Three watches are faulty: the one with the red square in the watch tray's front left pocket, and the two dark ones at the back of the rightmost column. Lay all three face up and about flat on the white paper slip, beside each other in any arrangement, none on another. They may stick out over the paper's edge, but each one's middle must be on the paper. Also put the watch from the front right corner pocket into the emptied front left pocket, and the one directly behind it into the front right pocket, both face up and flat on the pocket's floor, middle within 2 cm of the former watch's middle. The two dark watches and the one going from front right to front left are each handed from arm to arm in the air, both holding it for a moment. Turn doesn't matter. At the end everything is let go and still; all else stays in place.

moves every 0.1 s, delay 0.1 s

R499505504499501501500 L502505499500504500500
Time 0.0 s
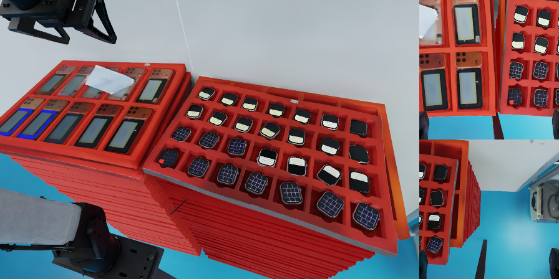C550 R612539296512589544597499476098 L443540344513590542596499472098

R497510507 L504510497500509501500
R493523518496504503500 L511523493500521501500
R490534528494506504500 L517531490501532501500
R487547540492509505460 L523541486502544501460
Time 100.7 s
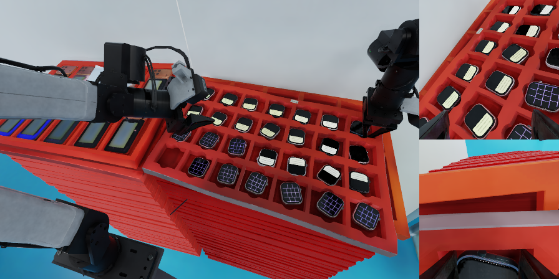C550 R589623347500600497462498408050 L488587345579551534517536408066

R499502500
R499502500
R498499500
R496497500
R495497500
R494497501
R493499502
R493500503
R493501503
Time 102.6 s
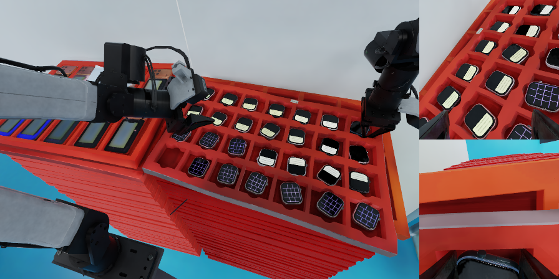C550 R589624347502600497461498408050 L488587345579551534517536408066

R496501502
R499497502
R502493501
R501493501
R501494502
R501494502501500502494
R501494502501500502494
R501494502501500502495
R501494502501500502506
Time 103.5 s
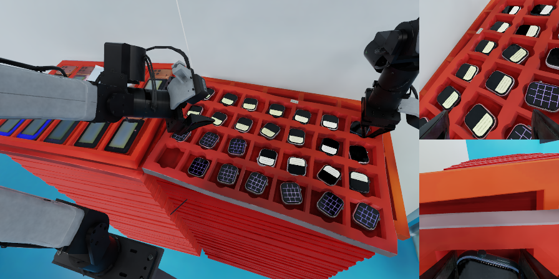C550 R588624347502600497461498408049 L488587345579551534517536408066

R501494502
R501494502501500501514
R501494502
R501494503502499500496
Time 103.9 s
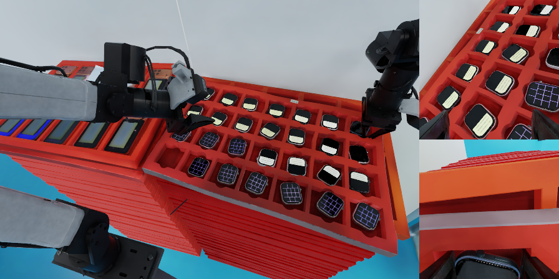C550 R588624346500600497461497408053 L488587345579551534517536408066

R501494503
R501494503
R501495502
R501495502
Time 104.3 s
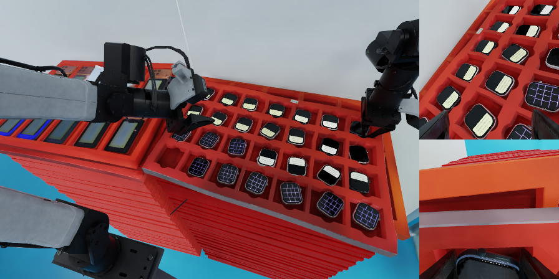C550 R588624347499600497462497408051 L488587345579551534517536408066

R501495501
R499495502
R497496502
R496496503
R495497504
R495497504
R495497504
R495496504
R495496504
R495497503
R496498503
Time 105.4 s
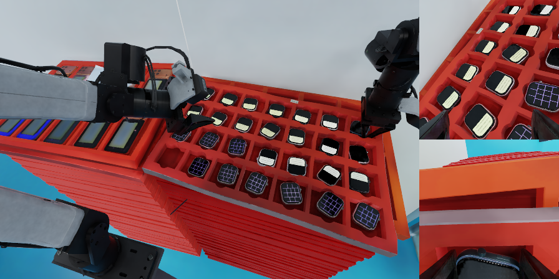C550 R588623347501600497463498407051 L488587345579551534517536408066

R496498503
R496498503
R496499503
R496499503
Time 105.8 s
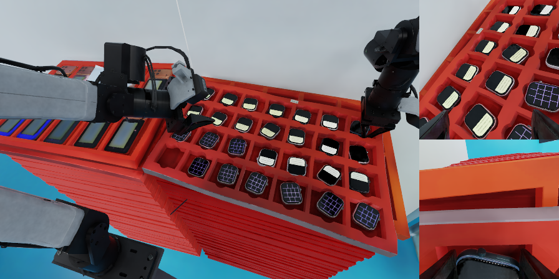C550 R588623347501600497462498408050 L488587345579551534517536408066

R497499502
R497499502
R497499502
R497499502
R497499502
R497499502
R497499502
R497499502
R497499501
R498501500
R500503500
R500504500
R499506500
R499506500
R499506500
R499506500500500501488
R499506500500500501488
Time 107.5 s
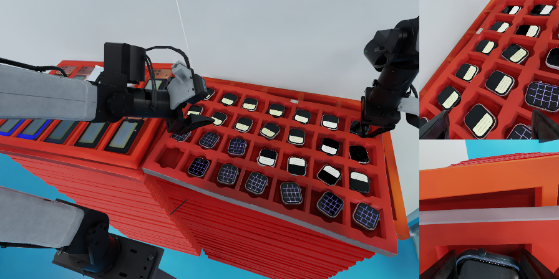C550 R588623347501600497462498408050 L488587345579551534517536408066

R499506500500500501489
R499506500500500501490
R499506500500500501490
R499506500
R499506500
R499506500
R499506500
R499506500
R499506500
R499506500
R499506500
R501495499
R503485499
R503475499
R503464499
R503457500
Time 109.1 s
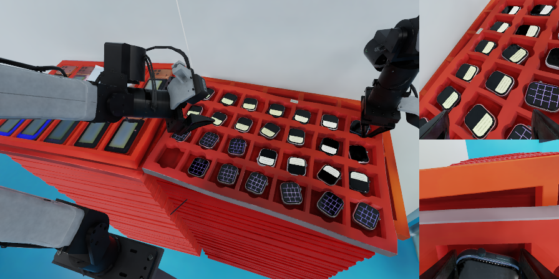C550 R588622347501600497462498408050 L488587345579551534517536408066

R503454498
R496460496501498501490
R493470490500496499490
R482484483498491497490
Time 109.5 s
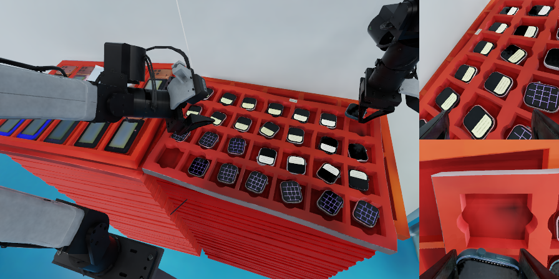C550 R581609353494600507464505407050 L488587345579551534517536408066

R472493481499487496490
R456494482501482496490
R446490486505478496490
R442486492509477497490
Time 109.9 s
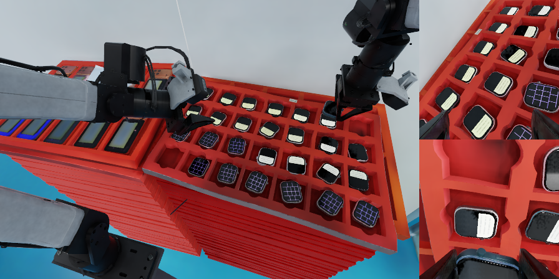C550 R561606351489599511482509402050 L488587345579551534517536408066

R443486494510477497490
R445487497511477496490
R447489500511477496490
R447488503512477496490
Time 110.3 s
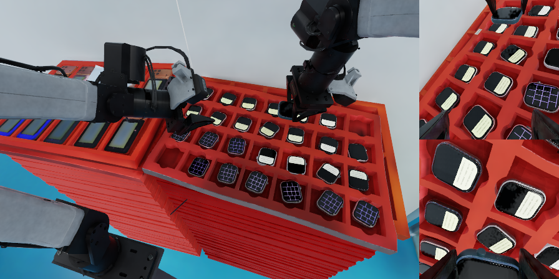C550 R532600349479596519509522403050 L488587345579551534517536408066

R445486508514478496490
R452493510513480495490
R459505510510482493490
R479518509505488491490
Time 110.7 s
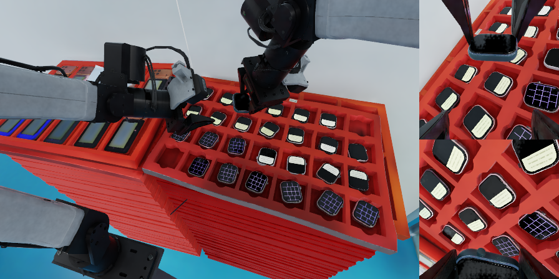C550 R505588350465589530531541414050 L488587345579551534517536408066

R496524509503493490490
R514525508500498489490
R523523510500501489490
R527522512500503489490
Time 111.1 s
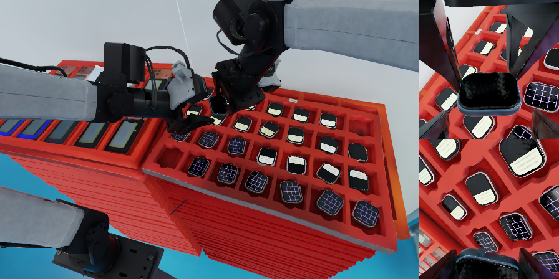C550 R497589349462587530539545419050 L488587345579551534517536408066

R528523510499503489490
R528523510498504489490
R528523511498504490490
R524522508498504490490
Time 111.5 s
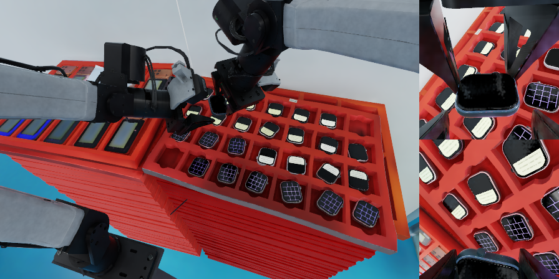C550 R498590350463588529540544420050 L488587345579551534517536408066

R522517506499504491490
R515508504500503494490
R506502501501501497490
hold
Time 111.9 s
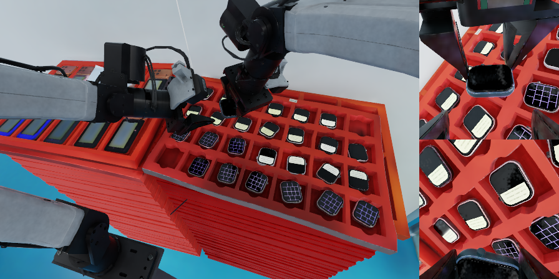C550 R504594352470591529541540418050 L488587345579551534517536408066

hold
hold
hold
hold
hold
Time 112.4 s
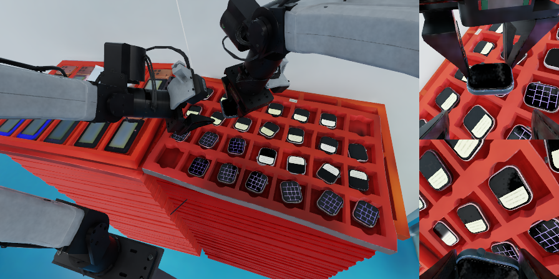C550 R504595352471591529541539418050 L488587345579551534517536408066

R499497500
R499496501
R499496501
R499496500
R499496500
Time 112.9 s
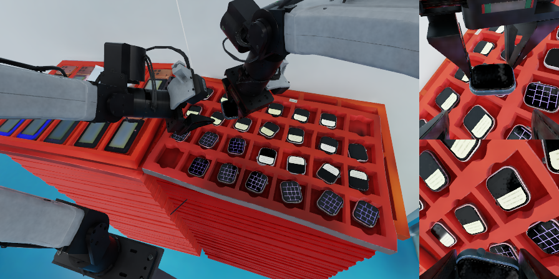C550 R504595352471591529541539418050 L488587345579551534517536408066

R499496500
R499495500
R499495500
R499495500
R499495500 L504503502
R499496500 L508505503498499500500
R499495500 L515509506497499499500
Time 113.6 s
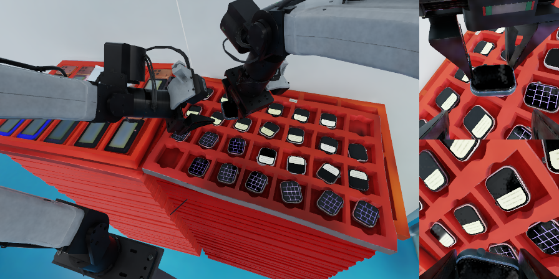C550 R504596351471591529541539418050 L489588345579551534516536408066

R499496500 L519512509495498499500
R500496500 L521511512495497499500
R500496501 L522508516496496498500
R500498501 L520503516498496497500
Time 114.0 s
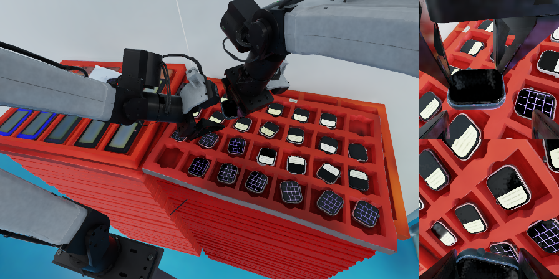C550 R504595352471591530541540418050 L495594345579554529515528405066

L517502516499496497500
L511500511499497498500
L507497509
L503495508
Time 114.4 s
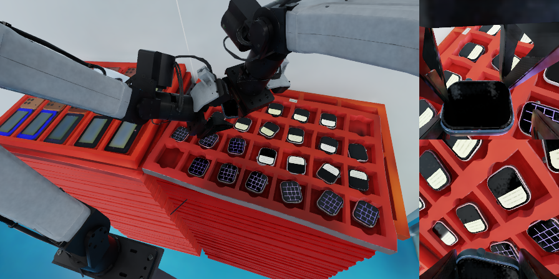C550 R504595352471591530541540418050 L498595347579553529517526405066

L503496507
L503497506502498499473
L502497506502498500473
L503497504501499499485
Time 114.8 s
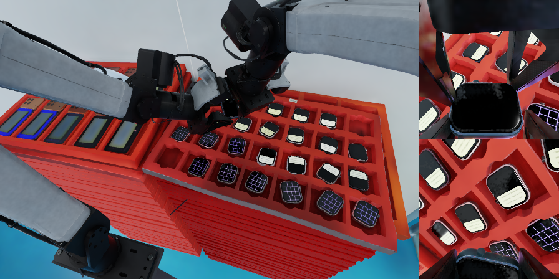C550 R504595351471591529541539418050 L499595348579553531519527406049

R499499502 L503498502500500499491
R499499502 L502498502500500499491
R499499502 L502497502500500499491
R498499501 L501498501
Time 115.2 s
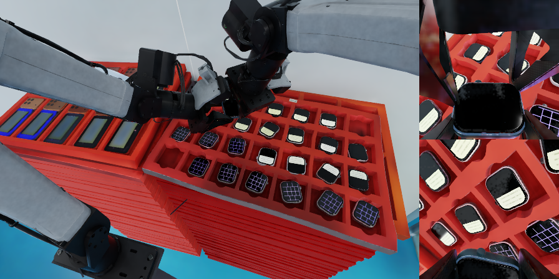C550 R505595351471591529541539417050 L499595349579553531519527406049

R498499501 L501498501
R498499501 L501498501
R498499501 L501498501
R498499501 L501498501
R498499501 L500498500
R498500500
R498500500
R498500500
R498500500
R498500500
R498500500
R498500500
R498500500
hold
hold
R498500500
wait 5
R499500500500500500514
R499500500500500500512
